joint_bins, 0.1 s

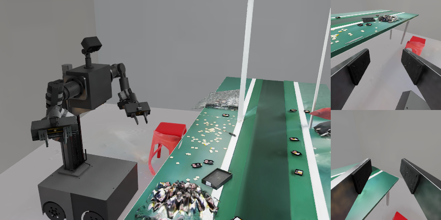R joints 166 -36 64 45 -4 -36 -139, 568 -1003 391, 63 -78 0, -78 -63 -1, 49. L joints -107 -107 162 -103 15 64 -27, 496 -104 99, 56 -71 -42, -78 -62 1, 53. Torso joints 445. Base. Head -21 47. Camera 1191 -1730 824, -29 89 -34, 95 31 0

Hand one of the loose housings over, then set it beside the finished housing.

128 128 128 128 128 128 128 142 128 128 128 128 128 128 128 154 128 132 128 129 128 128
